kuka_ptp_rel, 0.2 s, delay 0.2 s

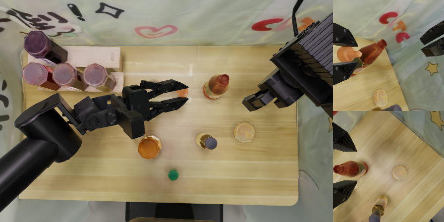R joints -63 -55 83 -120 44 -67 71, 243 -184 276, 0 0 -100, -69 72 1, 55. L joints 12 36 -34 -96 -24 -21 -25, 252 -12 180, 28 -85 -44, -88 -5 -47, 29. Camera 161 4 785, 7 4 -100, 3 -100 -4

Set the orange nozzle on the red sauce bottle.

R: GRIP(55.9)
L: PTP_REL {A1 -0.30, A2 -4.88, A3 0.79, A4 -1.29, A5 6.32, A6 6.62, A7 -4.03}
L: GRIP(0.2)
